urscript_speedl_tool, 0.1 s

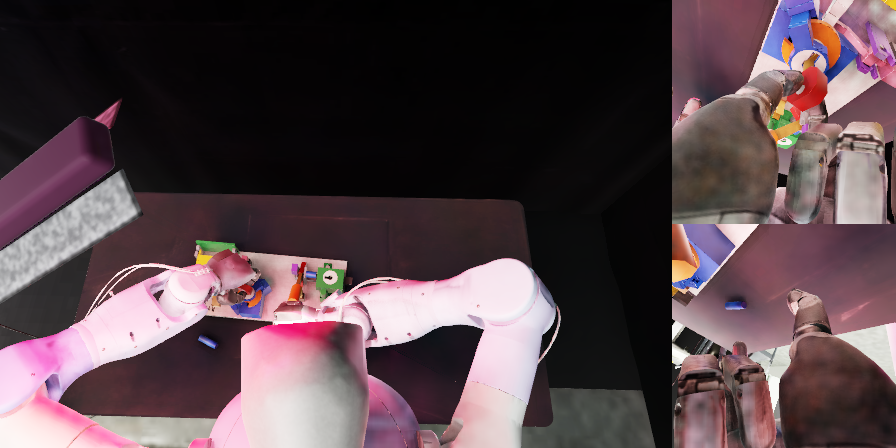R -138 1081 211, -44 86 25, 89 46 -3, 66, tips -60 -51 201, -57 -130 203, -28 -74 101, -8 -76 93, 11 -84 84. L -218 1091 315, 3 100 -2, 39 1 92, 12, tips -44 85 191, -44 105 191, -28 79 96, -7 80 91, 12 87 82. Camera 1201, 0 91 41, 100 0 0

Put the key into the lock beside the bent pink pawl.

speedl(in_tool([0.000, 0.000, 0.000, 0.00, 0.00, 0.00]), a=5) # right
rq_move(67) # right
set_thumb([0.000, 0.000, 0.000]) # right
set_index([0.000, 0.000, 0.000]) # right
set_middle([0.000, 0.000, 0.000]) # right
set_ring([0.000, 0.000, 0.000]) # right
set_little([0.000, 0.000, 0.000]) # right
speedl(in_tool([0.000, 0.000, 0.000, 0.09, 0.05, 1.33]), a=5) # left
rq_move(255) # left
set_thumb([0.000, 0.000, 0.000]) # left
set_index([0.000, 0.000, 0.000]) # left
set_middle([0.000, 0.000, 0.000]) # left
set_ring([0.000, 0.000, 0.000]) # left
set_little([0.000, 0.000, 0.000]) # left
